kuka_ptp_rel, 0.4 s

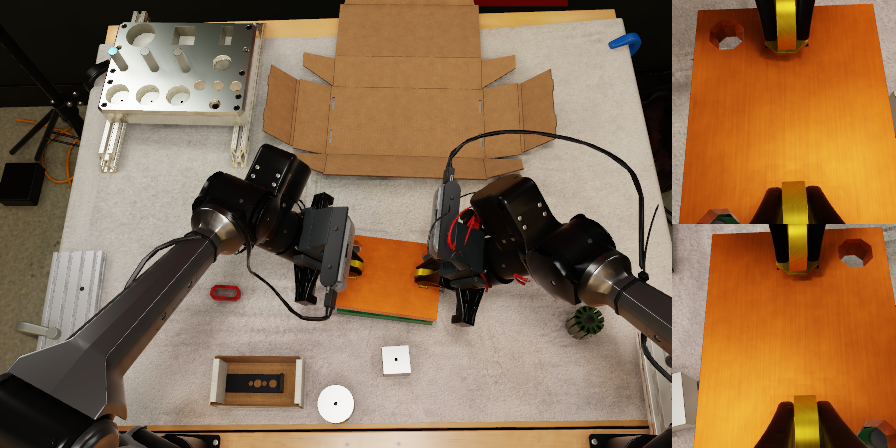R joints 34 79 -44 30 -28 -39, 233 -38 112, 9 63 -77, 99 -15 -1, 9. L joints -24 88 -55 50 37 69, 248 60 112, -10 -62 -77, -99 15 1, 9. Camera 11 33 853, 37 6 -93, 0 -100 -7

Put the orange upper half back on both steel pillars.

R: PTP_REL {A1 -0.84, A2 1.94, A3 0.43, A4 -1.99, A5 -0.40, A6 -0.83}
R: GRIP(0.0)
L: PTP_REL {A1 0.23, A2 1.98, A3 -0.04, A4 -1.79, A5 0.02, A6 0.27}
L: GRIP(0.0)
